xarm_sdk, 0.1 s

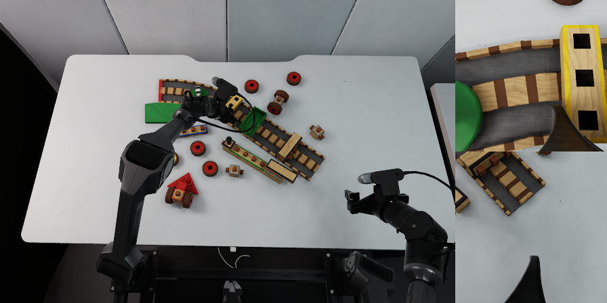R 197 -313 170, 56 10 -82, 17 -99 -1, 74. L 505 60 42, 42 -28 -86, -57 -82 -1, 34. Camera -5 37 954, 37 1 -93, 2 -100 0
right.set_servo_cartesian([197.1, -312.6, 170.3, -179.3, -34.5, 9.5])
right.set_gripper_position(627)
left.set_servo_cartesian([504.9, 60.2, 42.0, -179.5, -30.6, -35.0])
left.set_gripper_position(292)

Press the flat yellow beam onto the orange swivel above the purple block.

right.set_servo_cartesian([197.1, -312.4, 170.3, -179.4, -34.5, 9.6])
right.set_gripper_position(628)
left.set_servo_cartesian([503.3, 58.5, 38.4, -179.8, -30.1, -35.2])
left.set_gripper_position(134)
